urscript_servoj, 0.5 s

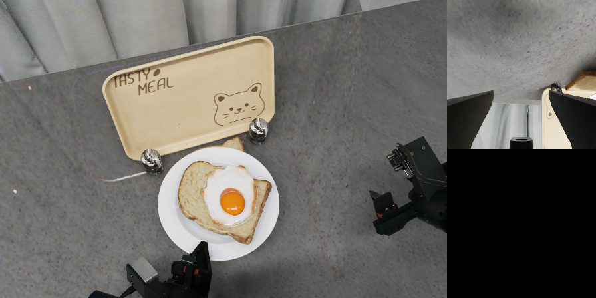R joints -19 96 34 7 -19 -23, 349 -310 121, 63 12 -77, -17 99 1, 69. L joints -35 136 30 86 -1 -88, 350 9 84, 77 -51 -38, -31 21 -93, 5. Camera 186 25 839, 39 -12 -91, -29 -96 0
servoj([-0.3257, 1.6751, 0.5944, 0.1266, -0.3320, -0.4059]) # right
rq_move(45) # right
servoj([-0.6063, 2.3688, 0.5220, 1.4959, -0.0119, -1.5366]) # left
rq_move(241) # left

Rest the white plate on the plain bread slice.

rq_move(43) # right
servoj([-0.6314, 2.4440, 0.6319, 1.3955, -0.0255, -1.5345]) # left
rq_move(255) # left
